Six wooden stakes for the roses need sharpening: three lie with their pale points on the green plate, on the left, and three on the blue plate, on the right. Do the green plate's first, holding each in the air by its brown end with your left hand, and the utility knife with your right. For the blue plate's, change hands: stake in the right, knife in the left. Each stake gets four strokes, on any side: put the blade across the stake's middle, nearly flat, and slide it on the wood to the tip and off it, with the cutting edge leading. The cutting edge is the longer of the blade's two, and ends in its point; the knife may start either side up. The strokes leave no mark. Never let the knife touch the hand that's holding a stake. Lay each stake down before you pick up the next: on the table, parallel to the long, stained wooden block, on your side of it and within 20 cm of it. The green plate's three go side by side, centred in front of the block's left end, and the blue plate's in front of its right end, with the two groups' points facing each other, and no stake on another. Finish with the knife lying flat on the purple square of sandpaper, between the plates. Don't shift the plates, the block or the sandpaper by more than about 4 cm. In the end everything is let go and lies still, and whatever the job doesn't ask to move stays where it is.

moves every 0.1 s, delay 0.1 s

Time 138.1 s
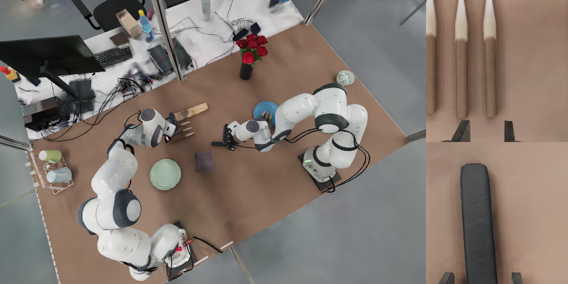C573 R527831350470595504513500599049e623687344 L433803354507600503539500408032e413684245

R515459505497513495492 L531504502500506500517
R518465504497512495492 L534505501500507500516
R524469503497513495500 L541506501500508501505
R529474502496515495500 L543507502500507502500
R534477502495517495500 L546508502500508502500
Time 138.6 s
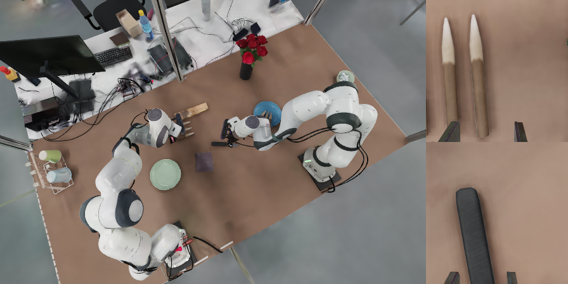C573 R526819352472596505525502597041e631681342 L444803353508600503533500406049e415684246

R531482501496513496500 L537508503500506502500
R534483502496513496500 L537509504500505502500
R536485503496514495500 L538510504500504502500
R539485504495516495500 L544511505500505502500
R535487503496513496500 L537510506500503502500
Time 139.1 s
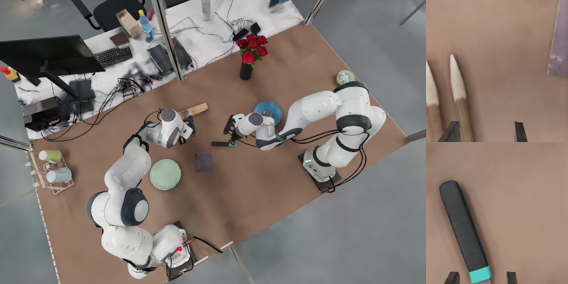C573 R533813354476597505542506591041e637677339 L458804352507600502523500403049e420684248

R536488502497514496500 L540510507500504502500
R538490502496515495500 L541509509501504502500
R541491503496516495500 L546510510500505502500
R536491502496513496500 L538509510500503501500
R537492503496514496500 L540510510500503501500e512516522
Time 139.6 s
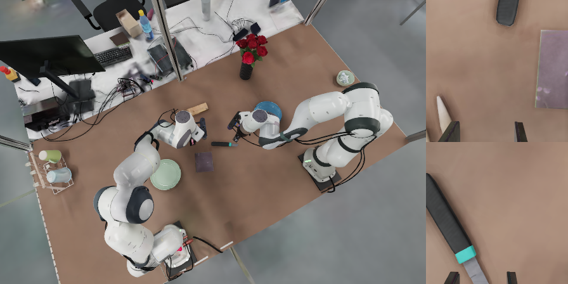C573 R540810356480598505557508582041e643674335 L474805350505600501514500401049e424686252

R538493503496515496500 L541511511500504502500e514517523
R541493503496516496500 L544512511500504503500
R536494502497513496500 L537511511501503503500
R537493503496513496500 L539512511501503502500
R538493503496515496500 L539513511501504502500
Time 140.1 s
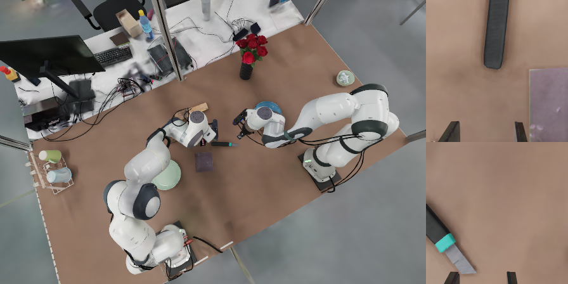C573 R549809358483598504571509570041e648672332 L489806349505600500506500400049e430689256

R540493504496516496500 L543514511500504503500
R536494503497513497500 L536513511500503503500
R536494503496514497500 L539514511500503503500
R538494503496515496500 L541515512501503503500
R540493504495516496500 L544516512501504503500
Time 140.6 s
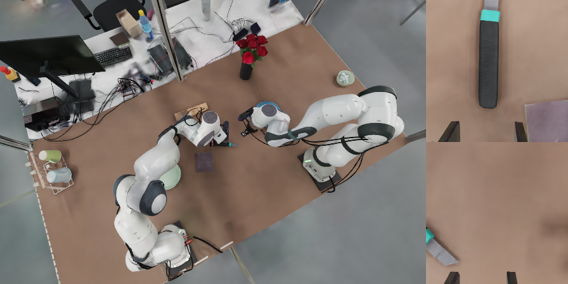C573 R557808360486599503582510557041e653670329 L504807349504600500498500400049e435692261

R535493503496513497500 L537516511501503502500
R537493504496514497500 L538521511501503502500
R539493504496516497500 L538525511501504503500
R541493503495517496500 L538528512501504503500
R546492505495521496500 L532535511501502503500
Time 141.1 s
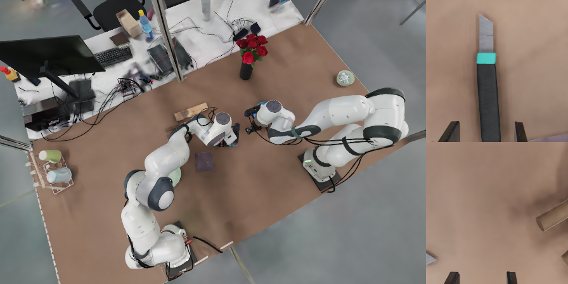C573 R566807363490599501591509541041e658669326 L518809348503600500489500401049e441698265

R551492506494524496500 L523541512
R555492507493526496500 L511535512
R557492507493527496500 L505527512
R557493506493527496500 L502518513501498502500
R553495504494526496500 L502512512502498502500
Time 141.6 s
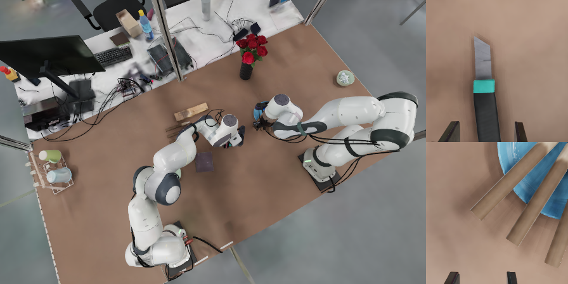C573 R580806368495600496599506511041e664668321 L525817348502600498486498401049e446704270

R541496500495519497500 L502510511502498502500
R535500499495518498500e518501485 L502510509502498502500
R530502497494517498500 L503511507
R528504497494517498500 L503509504
R522502494495512499500 L502506502
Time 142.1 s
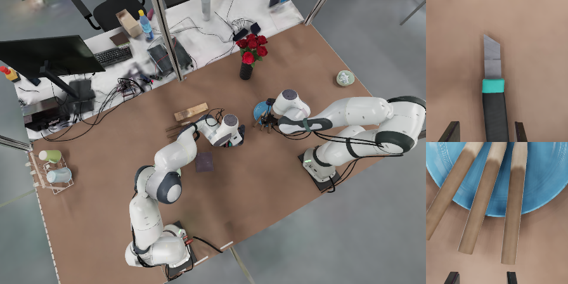C573 R593807371498600493599501485041e669668318 L525819351501600500487500401049e447706271

R516504493496507500500 L500502501
R512505492497504500500 L499498501
R511507492498503500500 L498497500
R509509493498503501500 L498497499
R508510495 L498498498
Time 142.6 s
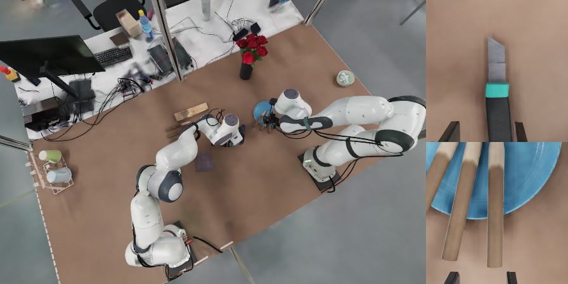C573 R596809371499600491598499478041e669668319 L526821351500600500488500401049e447708272

R507512496 L498498498
R506511496 L498498498
R505510496 L498498498
R504508496 L498498498
R504506496 L498498498
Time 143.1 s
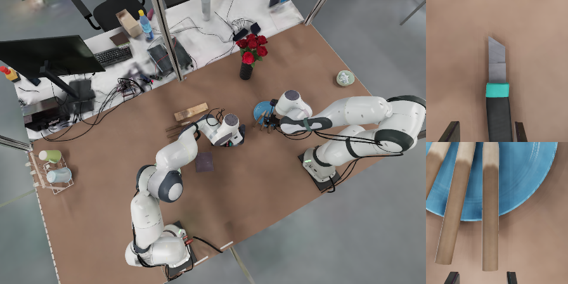C573 R597810371498600491597500477041e669668319 L526821352500600500488500401049e447708272

R504505496 L498498498
R504505497 L498498498
R504504497 L498498498
R503503498 L498498498
R501502499 L499498498
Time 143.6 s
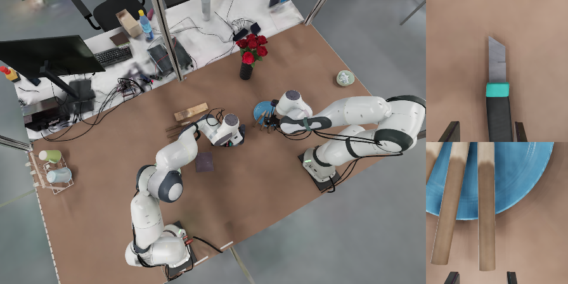C573 R598812370497599489597500475041e669668319 L526820352500600500488500401049e447708272

L499499498
L499500498
hold
hold
hold
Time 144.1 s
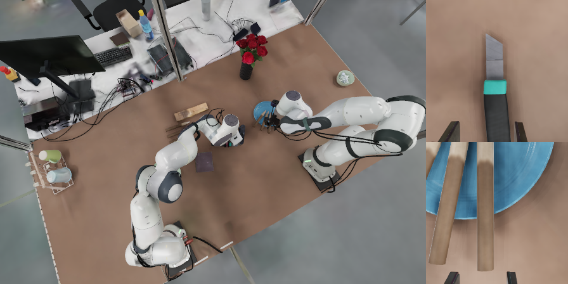C573 R598812370497599489597500476041e669668319 L525820351500600500488500401049e447707271

hold
L502500500
L502500500
L502500500
L502500500
L502500501
L502500501
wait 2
L503503501
L504505500500499500500
L505508500
L505509500500498500500
L507512501
L507514502500497500500
L508516502
